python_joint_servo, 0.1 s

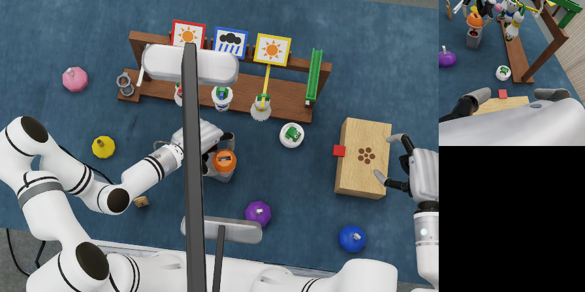R joints -5 -60 12 -112 -92 75 2, 308 -319 236, 42 71 -56, 90 -24 36, 61, tips -4 83 137, -14 135 153, -14 79 81, -30 80 71, -46 83 61. L joints -56 -83 0 -117 46 59 31, 292 25 125, -31 -65 -70, 91 -42 0, 53, tips 2 83 132, 19 132 150, 18 80 81, 34 81 71, 54 79 71. Camera -4 -1 1354, 26 3 -97, 11 -99 0
right.servo_j([-0.094, -1.049, 0.209, -1.963, -1.601, 1.306, 0.043])
right.gripper.move(0.061)
right.move_thumb(-0.004, 0.083, 0.137)
right.move_index(-0.014, 0.135, 0.153)
right.move_middle(-0.014, 0.079, 0.081)
right.move_ring(-0.030, 0.080, 0.071)
right.move_little(-0.046, 0.083, 0.061)
left.servo_j([-0.970, -1.452, -0.001, -2.050, 0.799, 1.038, 0.538])
left.gripper.move(0.053)
left.move_thumb(0.002, 0.083, 0.132)
left.move_index(0.019, 0.132, 0.150)
left.move_middle(0.018, 0.080, 0.081)
left.move_ring(0.034, 0.081, 0.071)
left.move_little(0.054, 0.079, 0.071)

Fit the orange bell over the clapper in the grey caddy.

right.servo_j([-0.105, -1.057, 0.213, -1.946, -1.610, 1.324, 0.035])
right.gripper.move(0.058)
right.move_thumb(-0.003, 0.083, 0.137)
left.gripper.move(0.007)
left.move_index(0.019, 0.131, 0.150)
